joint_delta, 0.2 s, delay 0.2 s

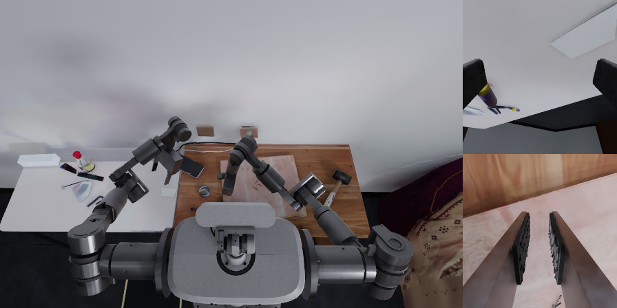R joints 152 -108 -130 -68 35 113 -25, 410 47 70, 8 15 -99, 98 -16 6, 15. L joints -135 -83 145 -81 -46 132 -11, 452 371 78, -36 35 -87, -71 -71 0, 93. Camera -123 -4 1251, 51 3 -86, 2 -100 -2

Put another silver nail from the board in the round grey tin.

R498603525429528604481498 L500504501501501500504501
